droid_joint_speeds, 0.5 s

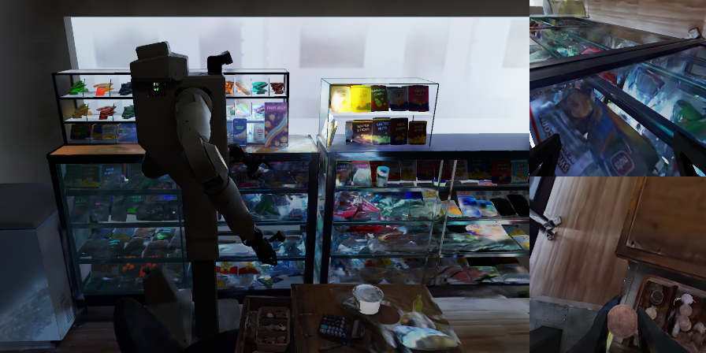R joints -29 -85 95 113 -83 7 -20, 299 -397 -258, 54 16 -82, 13 -99 -10, 24. L joints -39 -3 6 -136 -89 -7 48, 352 248 -100, 75 1 -66, -66 1 -75, 89. Camera 62 -1807 640, 13 93 -34, 99 -14 0

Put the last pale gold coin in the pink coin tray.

[0.08, 0.02, 0.05, -0.27, -0.18, 0.20, 0.13, 0.79, 0.00, 0.00, 0.00, 0.00, 0.00, 0.00, 0.00, 0.01]
